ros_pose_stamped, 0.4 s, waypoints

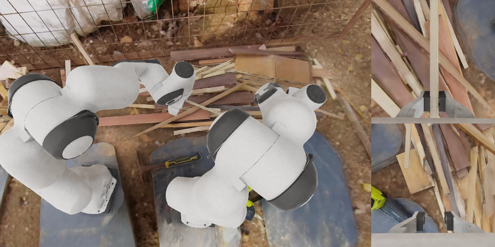R 372 -556 180, 0 -1 -100, 98 -17 0, 31. L 416 -105 147, -3 7 -100, -97 26 4, 11. Camera 80 -170 1098, 22 3 -97, 12 -99 0
right_pose: {position: {x: 0.3724, y: -0.5561, z: 0.1799}, orientation: {x: 0.766, y: 0.643, z: -0.003, w: 0.001}}
right_gripper: {position: 0.0306}
left_pose: {position: {x: 0.4164, y: -0.1052, z: 0.1468}, orientation: {x: -0.608, y: 0.793, z: 0.036, w: 0.011}}
left_gripper: {position: 0.0107}

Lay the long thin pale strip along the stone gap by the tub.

right_gripper: {position: 0.0318}
left_pose: {position: {x: 0.3579, y: 0.0305, z: 0.2114}, orientation: {x: -0.797, y: 0.603, z: 0.035, w: 0.007}}
left_gripper: {position: 0.0000}
